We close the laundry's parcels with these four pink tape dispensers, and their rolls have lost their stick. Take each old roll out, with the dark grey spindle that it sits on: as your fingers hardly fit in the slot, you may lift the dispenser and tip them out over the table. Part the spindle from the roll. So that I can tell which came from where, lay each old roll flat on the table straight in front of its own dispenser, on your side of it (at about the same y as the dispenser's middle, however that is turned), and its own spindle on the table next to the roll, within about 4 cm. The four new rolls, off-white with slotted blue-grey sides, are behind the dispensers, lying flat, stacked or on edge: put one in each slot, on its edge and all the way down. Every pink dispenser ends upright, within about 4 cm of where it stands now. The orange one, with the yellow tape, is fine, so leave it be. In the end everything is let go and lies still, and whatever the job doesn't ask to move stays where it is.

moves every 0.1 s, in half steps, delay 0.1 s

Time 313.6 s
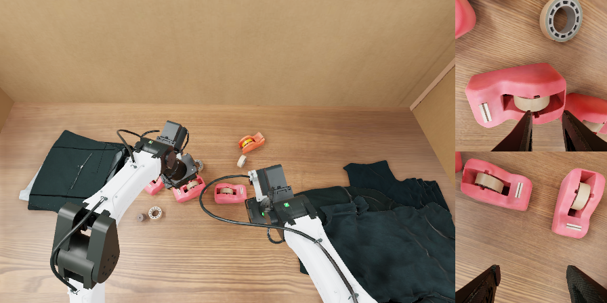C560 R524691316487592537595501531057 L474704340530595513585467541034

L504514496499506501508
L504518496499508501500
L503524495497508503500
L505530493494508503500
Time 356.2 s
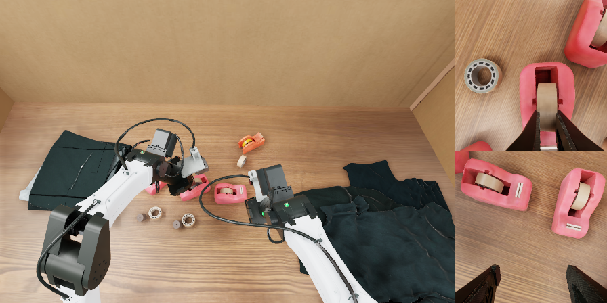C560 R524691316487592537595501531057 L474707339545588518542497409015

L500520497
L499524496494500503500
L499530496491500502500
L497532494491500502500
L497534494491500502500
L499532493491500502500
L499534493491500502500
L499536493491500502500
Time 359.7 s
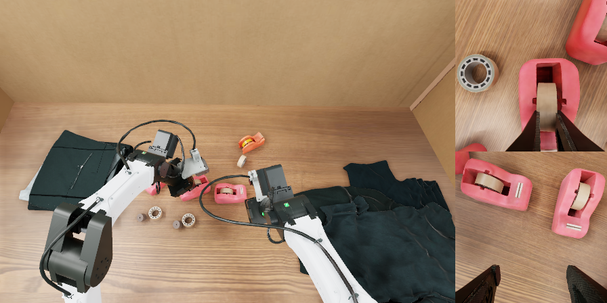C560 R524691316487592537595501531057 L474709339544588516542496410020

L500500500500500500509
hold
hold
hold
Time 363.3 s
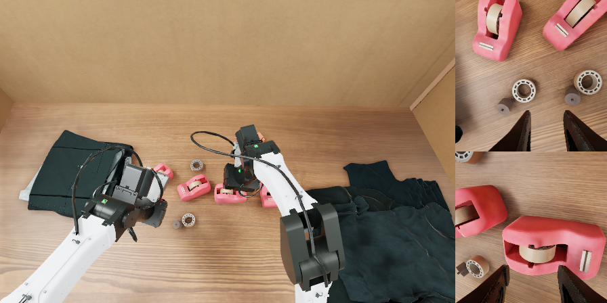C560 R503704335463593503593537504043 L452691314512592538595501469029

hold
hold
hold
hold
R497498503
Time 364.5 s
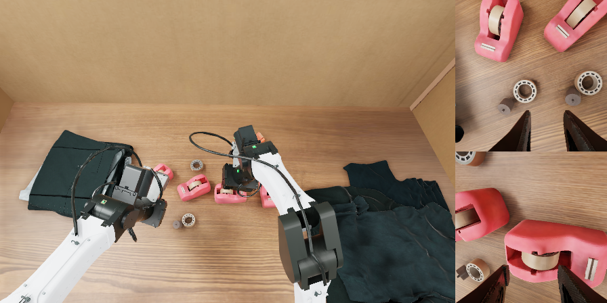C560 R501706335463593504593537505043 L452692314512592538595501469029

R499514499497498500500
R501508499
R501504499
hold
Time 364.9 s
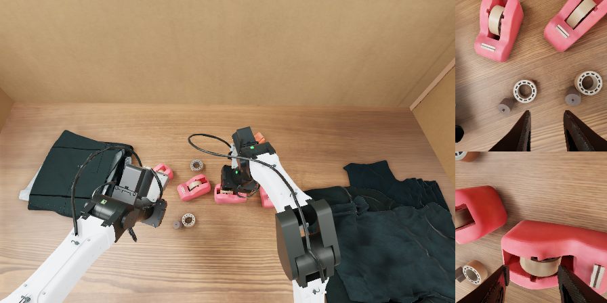C560 R501708335463593502593537505043 L452692314512592538595501469029

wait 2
R501506499
R501512499499500499500
R502516496496500498500
R502520493493500498500
R503518495495500497500
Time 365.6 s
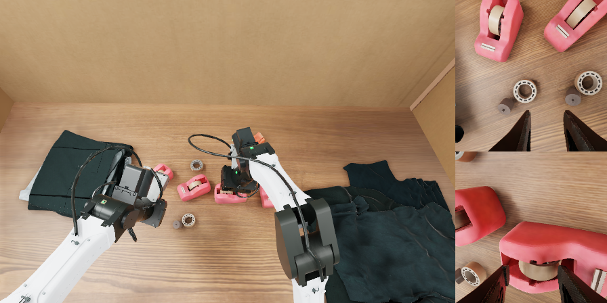C560 R501710335463593501593537505043 L452692314512592538595501469029

R503514495
R503508497
R503506497
R503504497
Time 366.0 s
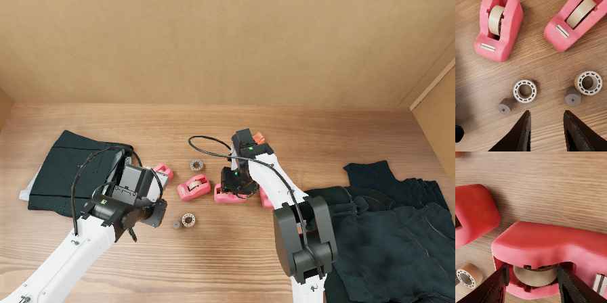C560 R501711335463593500593537504043 L452692314512592538595501469029

R503504497
R503504497
R503504497
R503504497
R503504497
R503504497
R503504497
R503504497
R503504497
R503504497
R503504497
R503504497
R501504499
R501504499
R503504497
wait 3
R501502499499500499495
R501502499499500499495
R501500499499500499494
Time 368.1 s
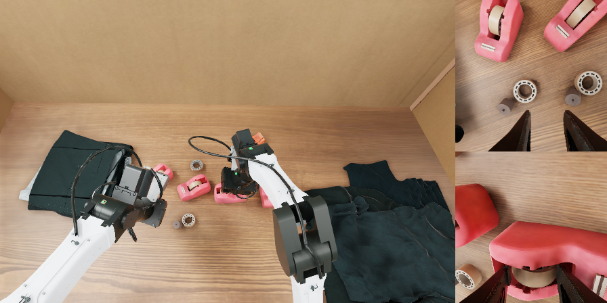C560 R501712335464593500593536504038 L452692314512592538595501469029

R500500497500500500494
R499498499500500500494
R500500497500500500494
R500498497500500500495
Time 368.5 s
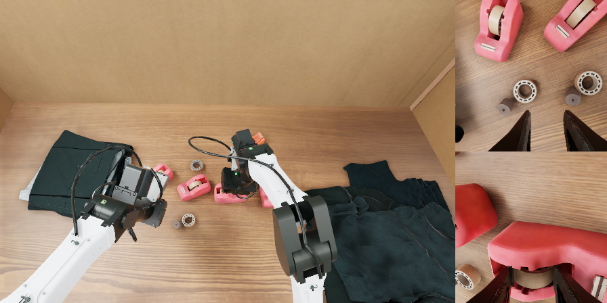C560 R501712334464593500593536504035 L452692314512592538595501469029

R500498497500500500495
R500498497500500500507
hold
hold
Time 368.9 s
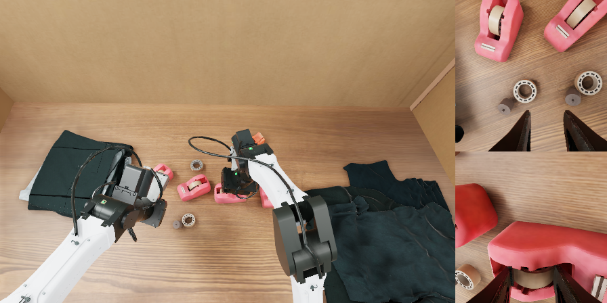C560 R501712334464593500593536504035 L452692314512592538595501469029

hold
R499486499
R499472499504500502500
R500452500508500503500
R500434500512500505500
R499412501517500507500
R498400504519500507500
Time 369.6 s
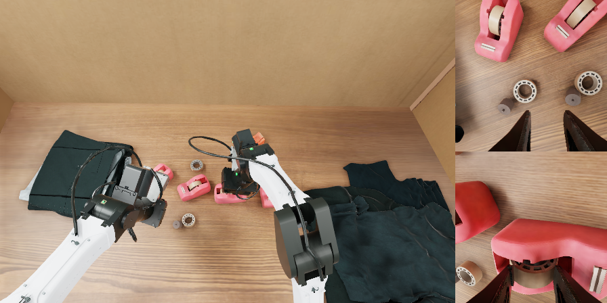C560 R501708334463593501593537505035 L452692314512592538595501469029

R502406496520488501500
R502418487520476495500
R506444468521440481500
R508462452524408470500
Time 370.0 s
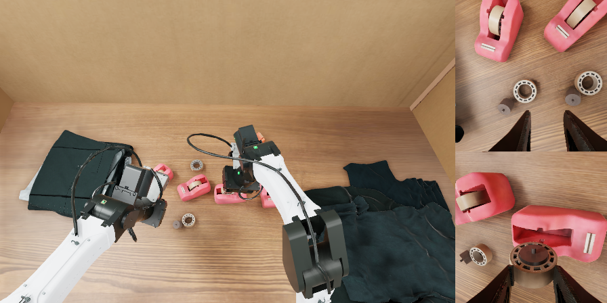C560 R503700329466594501593533515035 L452692314512592538595501469029

R509472447528384462500
R513476445528372459500
R515486451526382463500
R521498454523396466500
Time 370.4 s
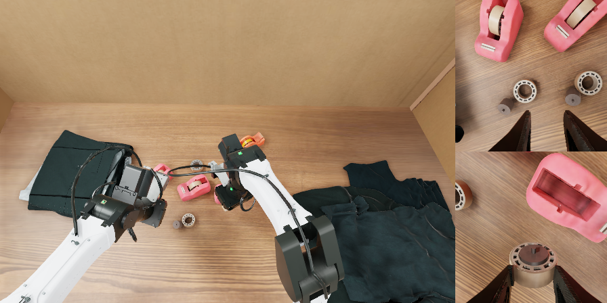C560 R503701317487599493572514568035 L452692314512592538595501469029

R520514474517430477500
R516522494514456485500
R510528508512478495500
R505532506509488498500
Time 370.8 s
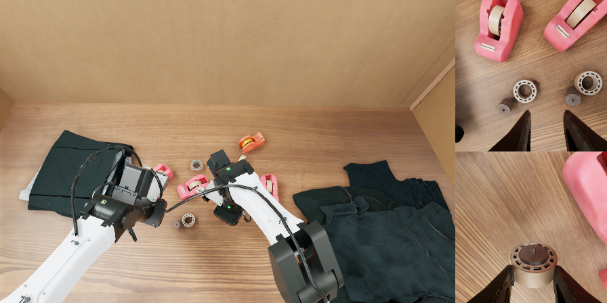C560 R505707313499600496550504586035 L452692314512592538595501469029

R503524503504494499500
R501516501
R500508503
R497504503
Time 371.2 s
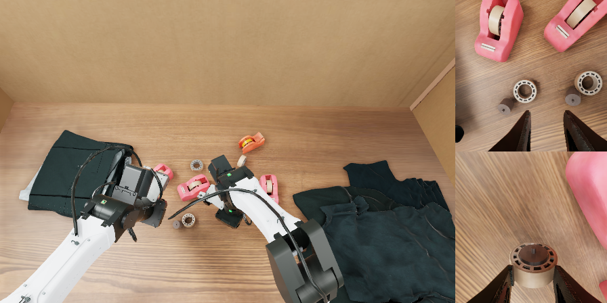C560 R506711313500600498548502588035 L452692314512592538595501469029

R497502503
R497502503
R497502503
R497502503
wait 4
R498498504
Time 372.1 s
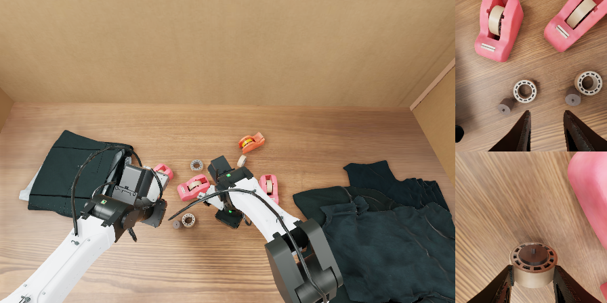C560 R506712313500600497548502588035 L452691314512592538595501469029

R498498504
R498498504
R498496504
R498496504
R498496504
R498496504
R498496504
R498496504
R498496504
R498496504
R498496504
R498496504
R498496504
R498496504
R500498503505500509500
R501498501508500515500
R505500493513500526500
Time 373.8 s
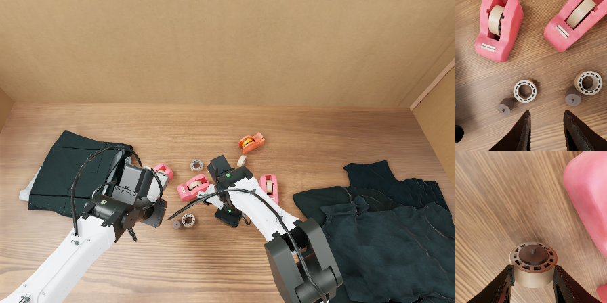C560 R504712315498600502547500588035 L452691314512592538595501469029

R510494481515500535500
R511490479516500542500
R510492475515500546500
R506494473513498547500
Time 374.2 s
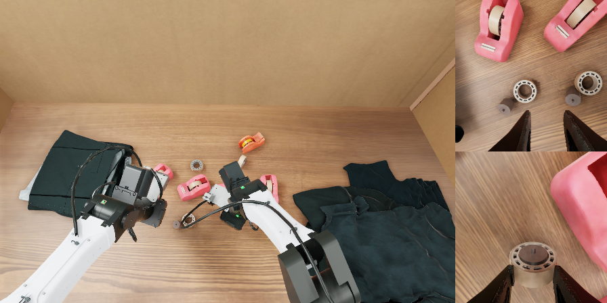C560 R506713316480597515548496588034 L452691314512592538595501469029

R503494470513496547500
R500494470512496546500
R499494469510494544500
R494496473509494540500
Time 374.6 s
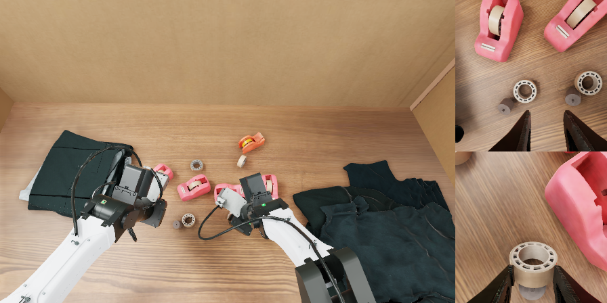C560 R507713316460588526549497587034 L452691314512592538595501469029

R491496475506494537500
R487498477508496539500
R488500478509496540500
R490502474505496536500
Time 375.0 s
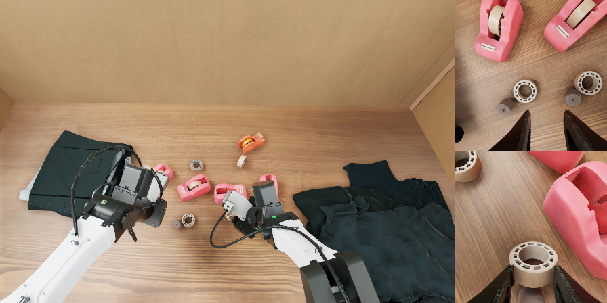C560 R506713317445576534547495588034 L452691314512592538595501469029

R492502473501496531500
R493506471496498522500
R497510470489498515500
R502512472488500511500
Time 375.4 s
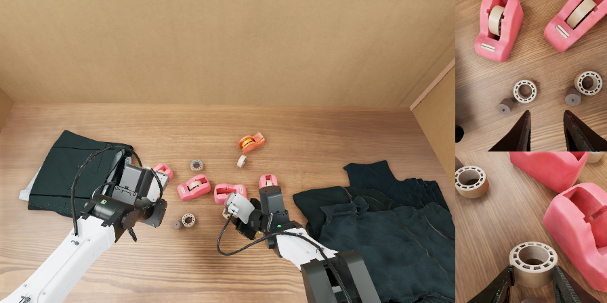C560 R504712316437568537546495589034 L452691314512592538595501469029

R503510476488500508500
R503510476490502507500
R504510478490502507500
R504512478490502507500
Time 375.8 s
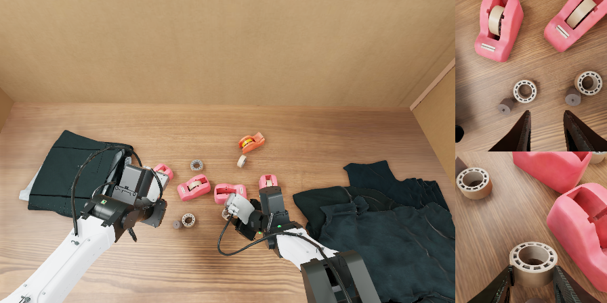C560 R504712316436568536546497589034 L452691314512592538595501469029

R504512478490500507500
R504512478491500505500
R504510478491500505500
R504510478491500505500
R504510478491500505500
R504510478491500505500
R504510478491500505500
R504510478491500505500
R502508482493500507500
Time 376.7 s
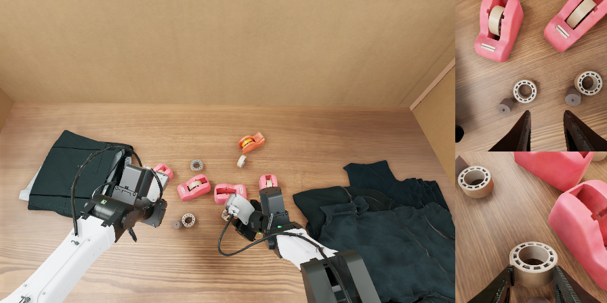C560 R504713315436568535546499589034 L452691314512592538595501469029

R502502490496500504500
R500500494
hold
hold
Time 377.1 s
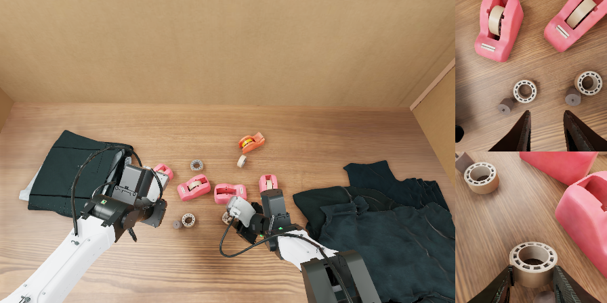C560 R504714314435568533546501589034 L452691314512592538595501469029

R497498500499502501490
R494498503
R490498504
R487498506
R488498508
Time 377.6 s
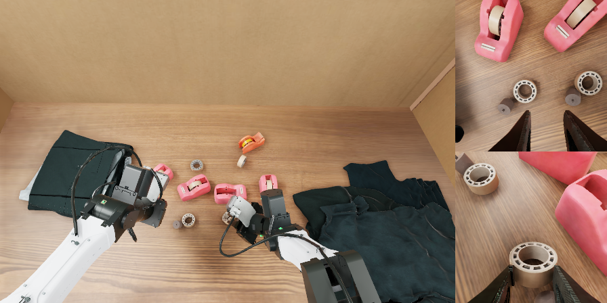C560 R504714314435568533548503588034 L452691314512592538595501469029

R491498508
R491496508504498499514
R491496508504498499512
R491496508504498499508
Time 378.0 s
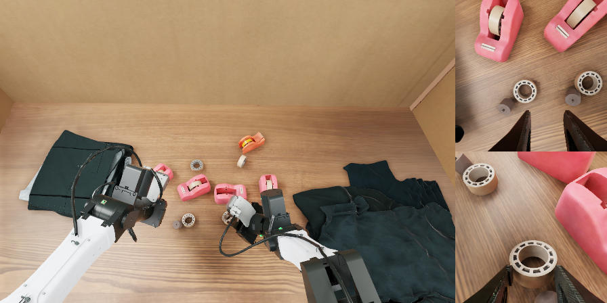C560 R504714314435568533548503588046 L452691314512592538595501469029

R491498508
R491496508
R491496508
R496468517508498500500
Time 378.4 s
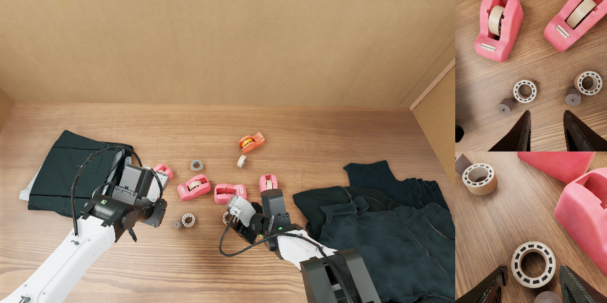C560 R504714314435568533548503588046 L452691314512592538595501469029

R500438527515498502500
R495404531518498502500
R491372538525498504500
R494368541522504504500
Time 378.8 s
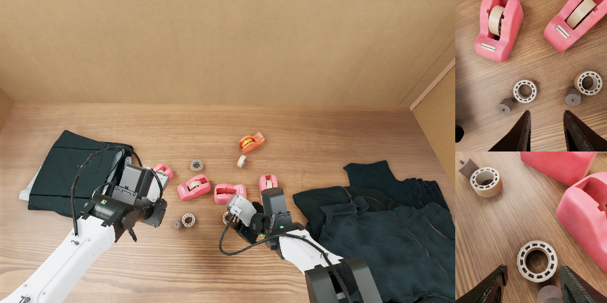C560 R504707314435568533548503588046 L452691314512592538595501469029

R496380541515510502500
R506412567499540501490
R516438593487568498490
R526468616473598494495
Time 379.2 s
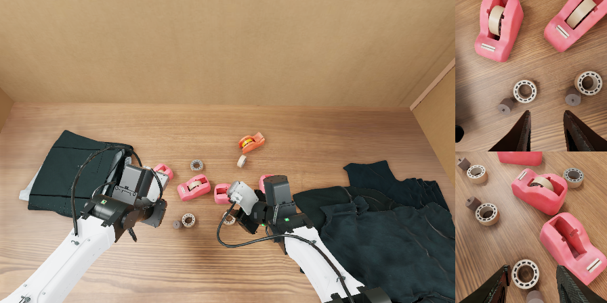C560 R505693321439568541559504581036 L452691314512592538595501469029

R533494629461618492500
R539512637457628491500
R545508640462634488500
R545492645471634486500
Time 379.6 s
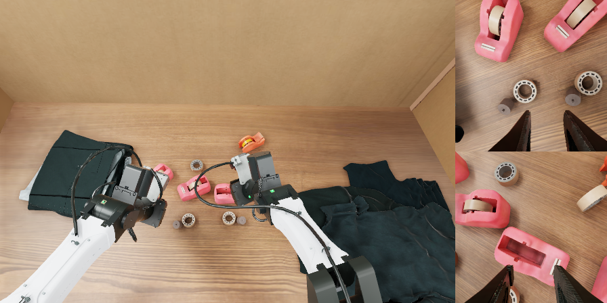C560 R509697338470584544593515534036 L452691314512592538595501469029

R543478650478634485500
R534476636489618485500
R525484620498604489500
R511502579505570490500
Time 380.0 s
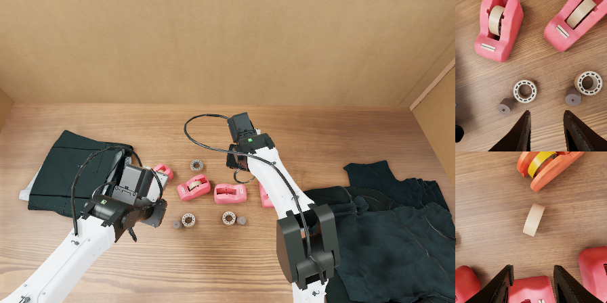C560 R514698358503594533596506474036 L452691314512592538595501469029

R500516548512544492500
R497512521510522493500
R494504514510512493500
R494498514510506493500
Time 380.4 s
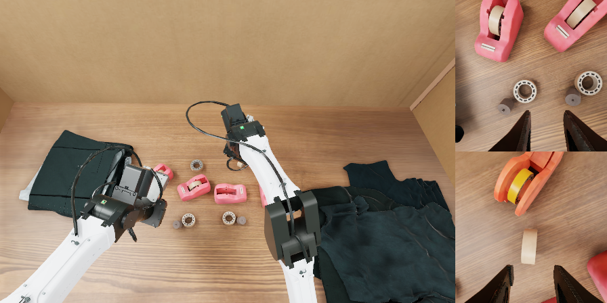C560 R514702363508594534590508457036 L452691314512592538595501469029

R497500508508504490500
R500500506505502490500
R498502504505502490500
R500502506505500490500
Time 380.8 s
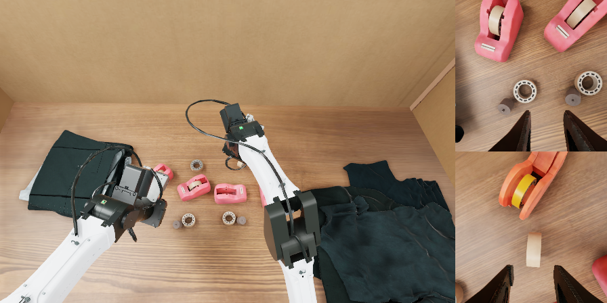C560 R513701363509593535590508456036 L452691314512592538595501469029

R500502506505500490500
R500502503503500492500
R500502503502500490500
R500502503502500490500
R500502503502500490500
R498500504505500490500
R498500504505500490500
R500500503503500492500
R500500503503500492500
R498500504503500492500
R498500504503500492500
R498500504503500492500
R498500504503500492500
R498500504503500492500
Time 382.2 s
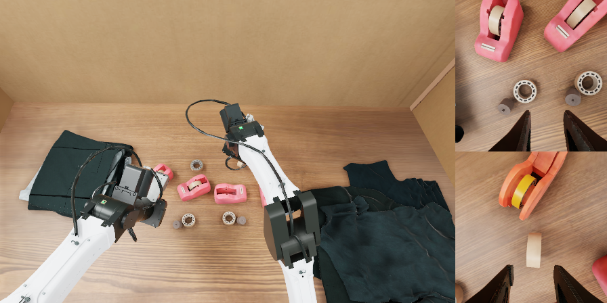C560 R513701363509593535590508456036 L452691314512592538595501469029

R498500504503500492500
R501500504503500495500
R503496506
R503494506
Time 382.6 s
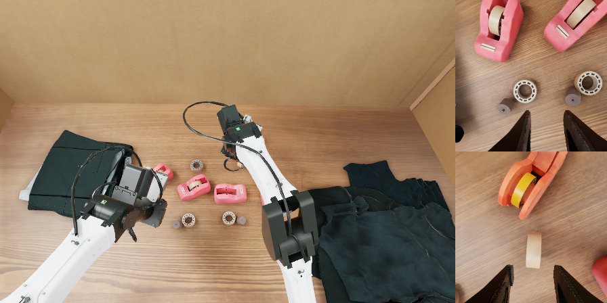C560 R513702363512593535590505457036 L452691314512592538595501469029

R503494506
R503494506
R500506506501500499500
R498520504499500499500
R497528505
R495532507
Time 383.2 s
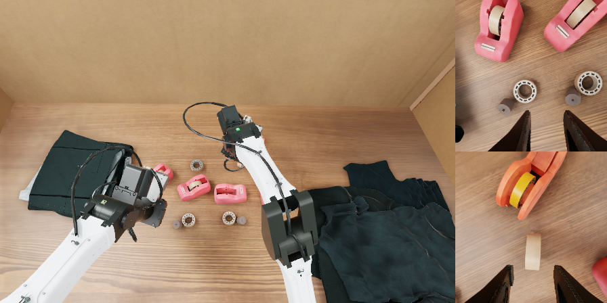C560 R513705363512593534590504456036 L452691314512592538595501469029

R497520505
R499518501497500497500
R502520496
R502524496495500497500
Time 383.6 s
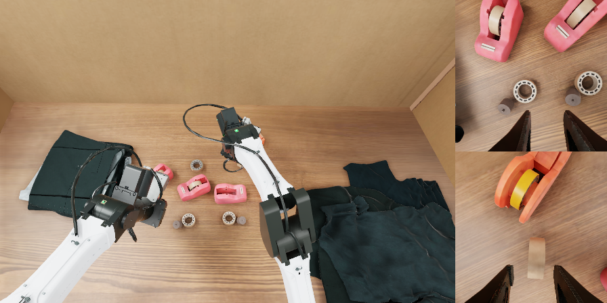C560 R513708364513593534590504456036 L452691314512592538595501469029

R500516497
R500516497
R500516497496500498500
R500514497
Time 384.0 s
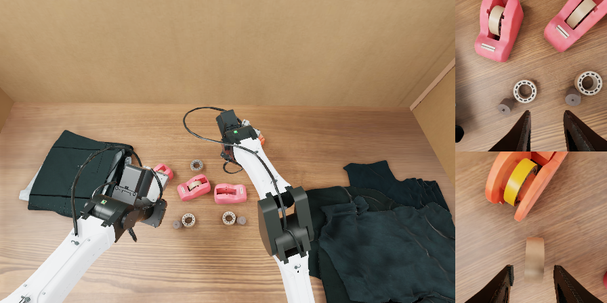C560 R513710363513594532590502456036 L452691314512592538595501469029

R500512497
hold
R499494501
R499494501
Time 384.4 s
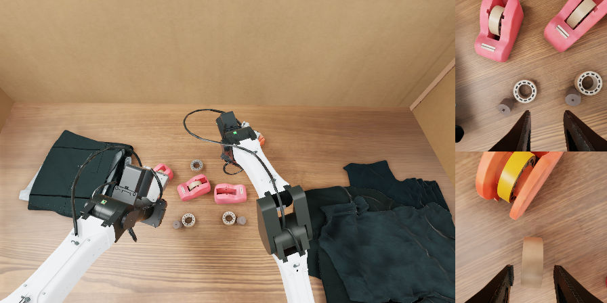C560 R513712363514594530590501456036 L452691314512592538595501469029

R499494501
R499494501
R499494501
R499494501
R498494504
R498494504
R498494504
R498496504
R498496504
R498496504
R498496504
R498496504
R498496504
R498496504
R498496504
